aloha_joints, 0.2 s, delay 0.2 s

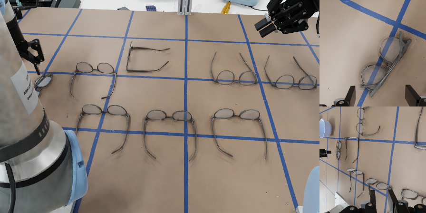R joints 74 -92 113 -94 -45 -30, 463 -168 245, -2 74 -67, 11 -67 -74, 20. L joints -60 -94 -126 -49 89 6, 438 475 81, 1 0 -100, 42 -91 0, 72. Camera -134 47 572, 69 4 -72, 6 -100 1
[-1.039, -1.637, -2.205, -0.854, 1.560, 0.099, 0.82, 1.294, -1.602, 1.974, -1.637, -0.786, -0.523, 0.23]

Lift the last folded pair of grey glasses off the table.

[-1.022, -1.635, -2.208, -0.860, 1.570, 0.169, 0.83, 1.294, -1.602, 1.974, -1.637, -0.786, -0.523, 0.22]
